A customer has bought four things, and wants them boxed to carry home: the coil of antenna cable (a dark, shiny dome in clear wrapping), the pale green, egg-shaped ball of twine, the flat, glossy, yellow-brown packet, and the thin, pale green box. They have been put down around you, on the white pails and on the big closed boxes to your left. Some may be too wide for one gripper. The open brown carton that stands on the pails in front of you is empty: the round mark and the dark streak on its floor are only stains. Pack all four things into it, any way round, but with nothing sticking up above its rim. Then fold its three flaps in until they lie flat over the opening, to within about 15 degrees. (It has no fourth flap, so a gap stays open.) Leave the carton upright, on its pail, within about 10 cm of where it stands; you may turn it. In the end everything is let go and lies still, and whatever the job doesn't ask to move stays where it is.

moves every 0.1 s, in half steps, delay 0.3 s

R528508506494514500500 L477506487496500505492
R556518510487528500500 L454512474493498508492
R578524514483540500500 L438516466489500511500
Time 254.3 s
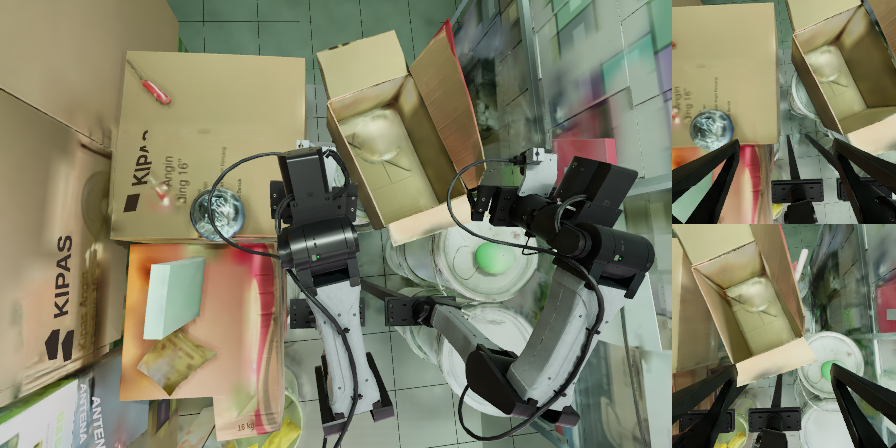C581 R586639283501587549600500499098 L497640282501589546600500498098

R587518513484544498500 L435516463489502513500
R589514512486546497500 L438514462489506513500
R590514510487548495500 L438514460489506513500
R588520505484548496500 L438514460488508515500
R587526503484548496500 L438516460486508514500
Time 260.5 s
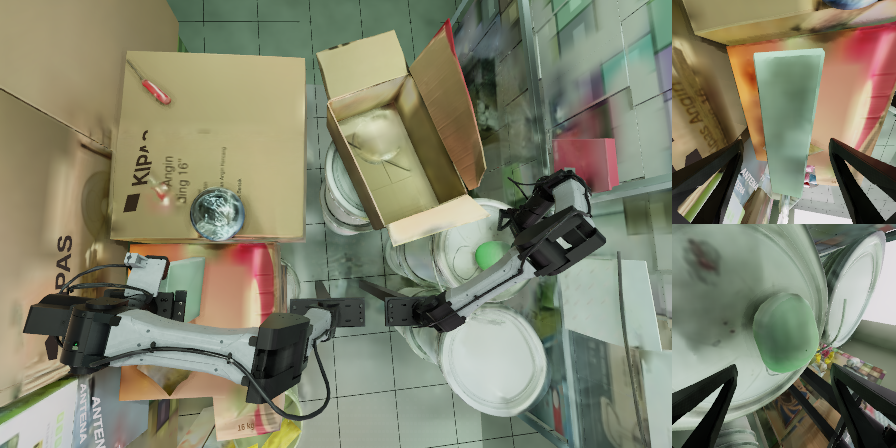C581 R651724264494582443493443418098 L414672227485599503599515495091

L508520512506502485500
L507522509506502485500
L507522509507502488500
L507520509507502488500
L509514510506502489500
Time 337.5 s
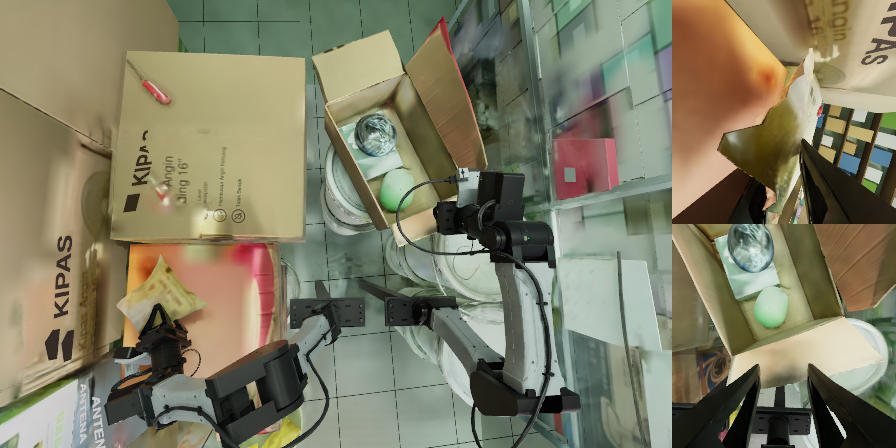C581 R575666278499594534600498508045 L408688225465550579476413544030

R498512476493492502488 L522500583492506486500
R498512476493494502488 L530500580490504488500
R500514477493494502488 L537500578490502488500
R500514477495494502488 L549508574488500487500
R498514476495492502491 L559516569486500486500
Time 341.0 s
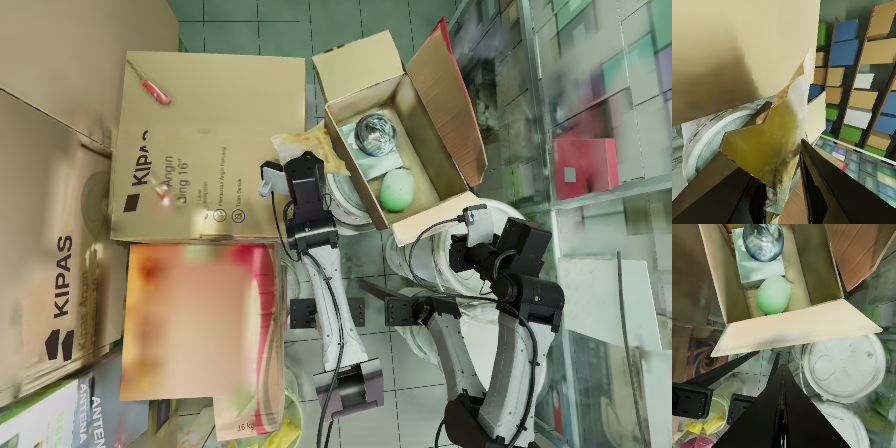C581 R579668263493590543598498521000 L495670309499563578502422563030

R492526493497494503500 L548518548493490508500
R494526493496494505500 L551522547492488510500
R494526493496494505500 L553526548492488510500
R493526495496492505500 L553528548492488510500
R491524495497492503500 L551534545491488512500
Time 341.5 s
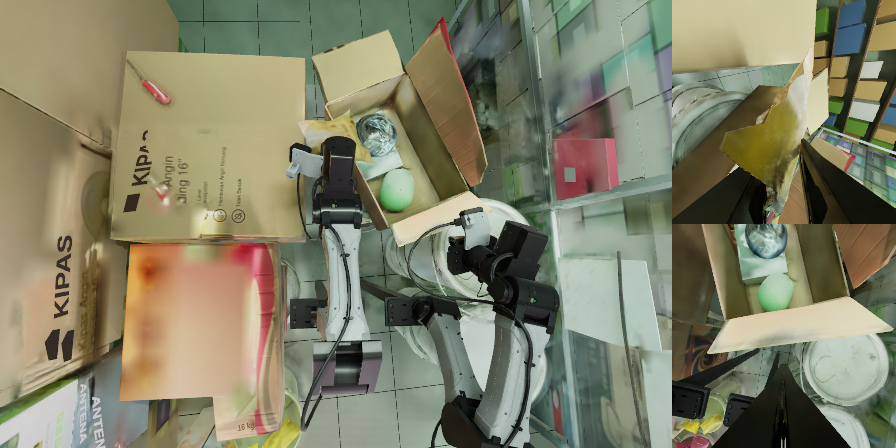C581 R579671262492590544597498523000 L513670319503565576506424565030

R491524495497492503500 L552538543493488514500
R494524493497492503500 L553540541493488514500
R494526493496494505500 L551550541492486516500
R494526493496492505500 L549556540492484516500
R491526495496492505500 L545562538492484516500
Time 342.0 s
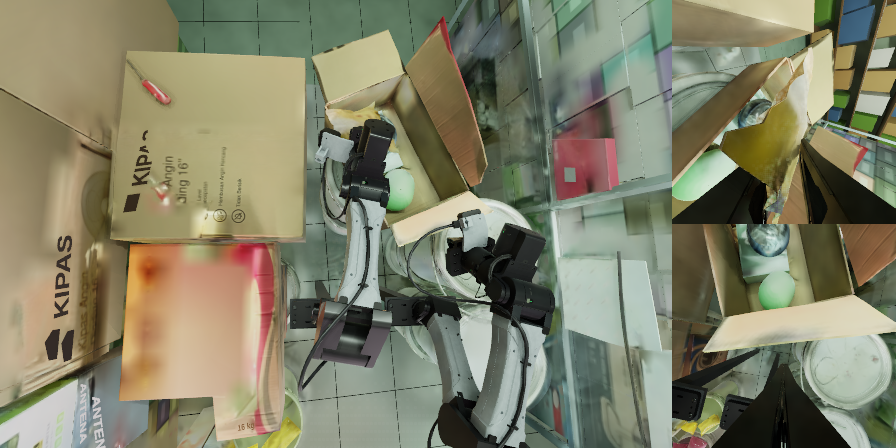C581 R579673261491589544597498525000 L529673327505567574510426567030

R491526495499492504500 L538572536489482517500
R491526495499492504500 L531580537489480519500
R492524493496494505500 L527584536489480519500
R491520495496494505500 L510566525492482516500
R491520495496494505500 L499564521492480516500
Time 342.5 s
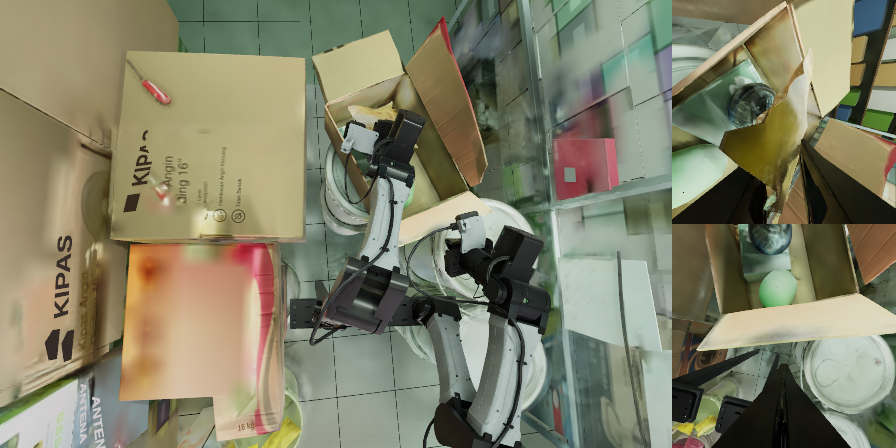C581 R579676261489588545596498527000 L542682334502572570513431571030

R493522495496494505500 L492560521494480517500
R493522495496494505500 L494562521494480517500
R493520495496494505500 L495566513494482517500
R491518495497494503500 L494560511494482517500
R491518495497494503500 L491552512496484516500
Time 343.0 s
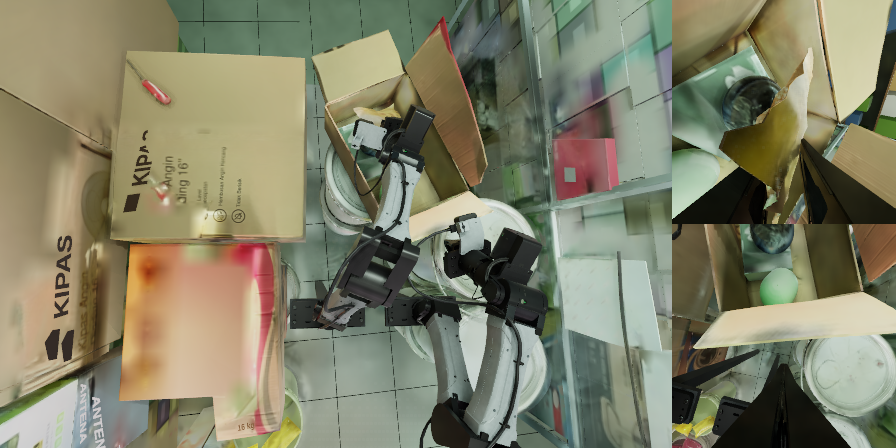C581 R579677260488588545596499528000 L546691339498576565512435575030

R491518495497496503500 L489546511496484516500
R493518497494496504500 L489540507496486516500
R493516497494496504500 L489540507496486516500
R493516497494496504500 L490542505496486516500
R491516495496494505500 L490546505496486516500
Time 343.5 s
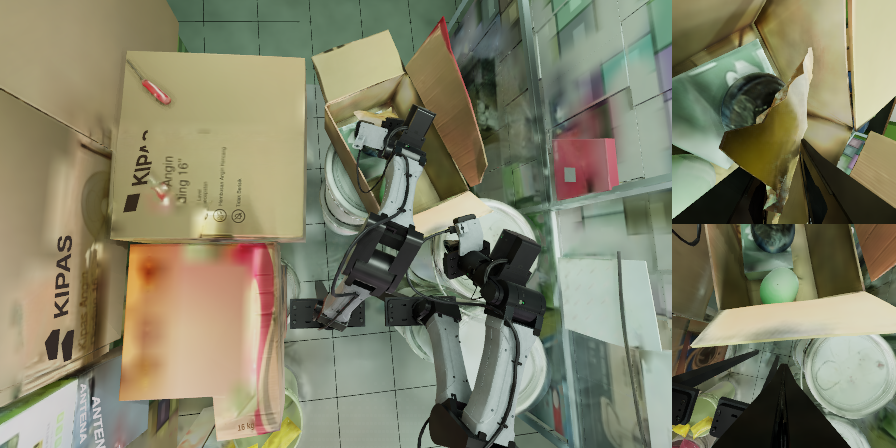C581 R579678260488588546596498528000 L547697341496578563510438578030

R491516495496494505500 L489546502496486518500
R493512497 L487542501498488516500
R494510498 L487534501498488516500
R494510498 L485532501500488517500
R496508499 L485532501500490517500
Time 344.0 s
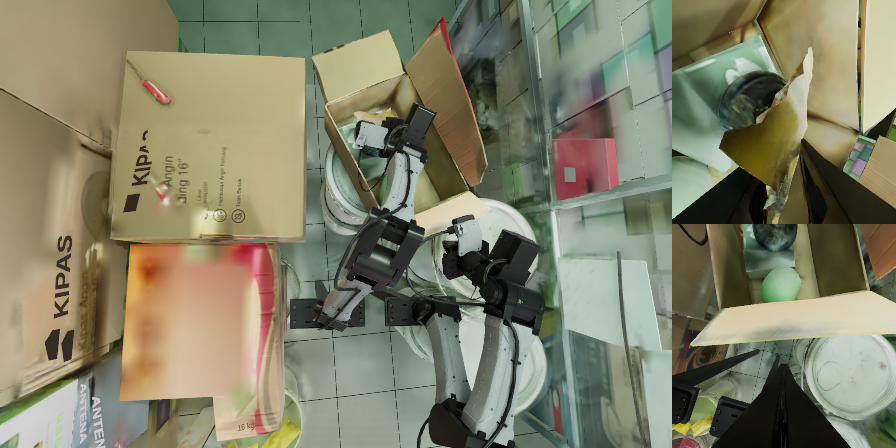C581 R578678260487588546595499530000 L548699341494579561509439579030

R498504499 L485532501498490516500
L487526501499490515500
L487512501502492511500
L485510499501494509500
L484510496500494506500
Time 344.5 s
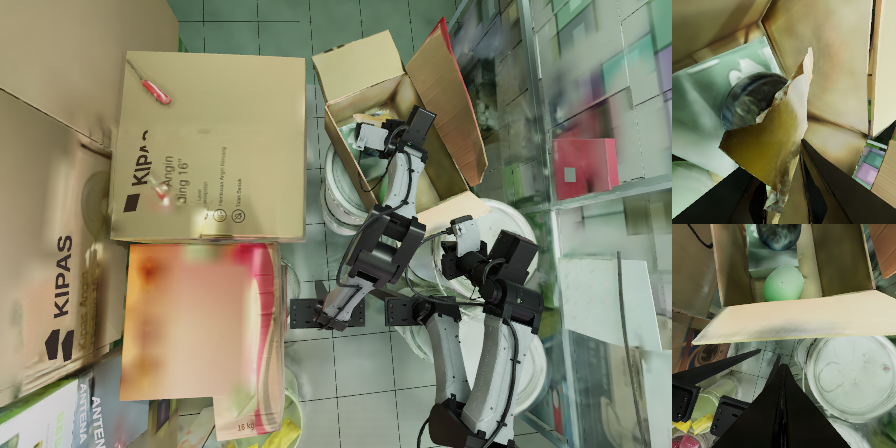C581 R578679260485588545595500531000 L548702342491579561510440579030

L489510496
L493508495
L495508496
L498508495
L500508496
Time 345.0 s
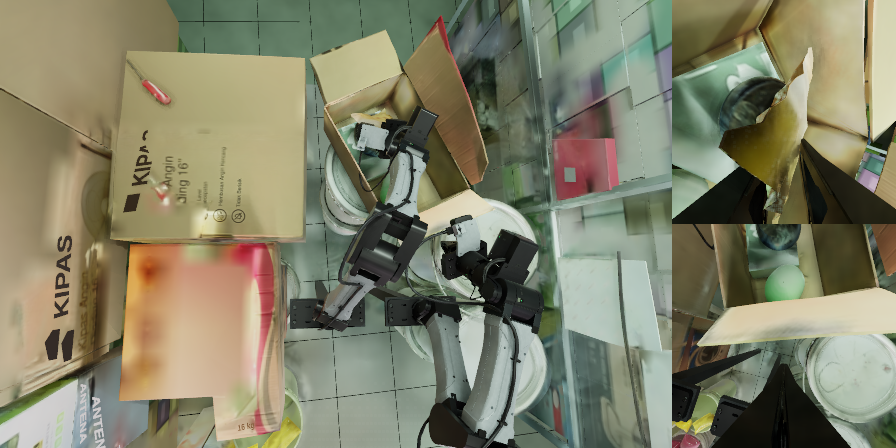C581 R578679260485588545595500531000 L547702342486577562509439579030

L500508496
L500506496
L500506496
L500506496
L500506496
L500506496
L500506496
L499504497
L499504497
L501504496
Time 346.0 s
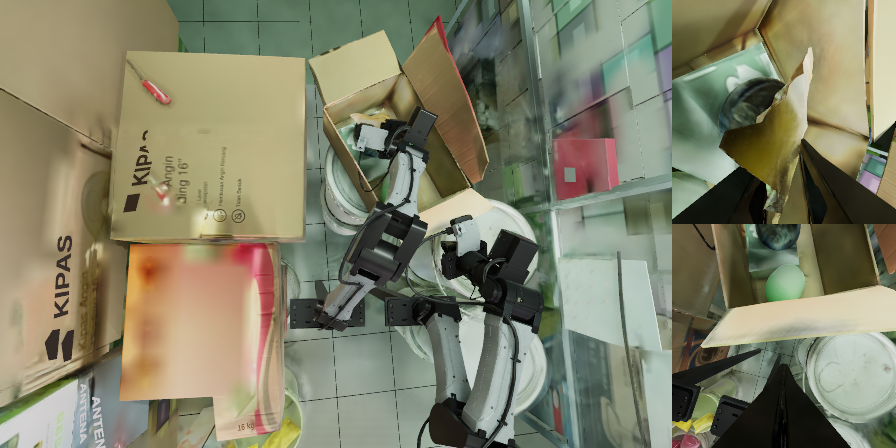C581 R578679260485588545595500531000 L546703342486577562509439579029

L501504496
L501502498
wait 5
L518502496498502499524
L534500494498502499524
L535502498503500499512
L530496505508500496500
L518498509510498497500
L507504509509496499500
